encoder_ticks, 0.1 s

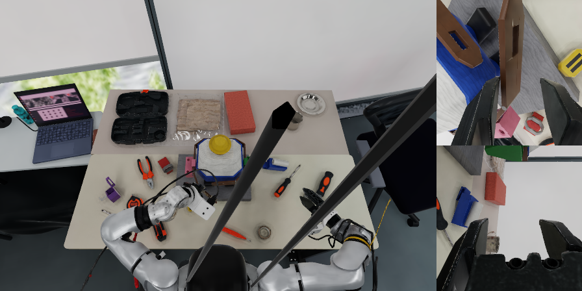R joints -87 -104 128 27 -29 -56 -62, 265 -291 170, 80 57 -21, 17 12 98, 48. L joints -77 67 -55 -37 2 30 -70, 277 56 161, 37 -32 -87, -63 61 -49, 32. Camera -2 0 981, 49 -1 -87, -1 -100 0
1053,864,3507,2358,1715,1413,1347,48,1174,2809,1424,1631,2070,2394,1249,32

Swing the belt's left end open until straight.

1053,864,3507,2358,1715,1413,1347,48,1240,2908,1476,1625,2008,2174,1269,30
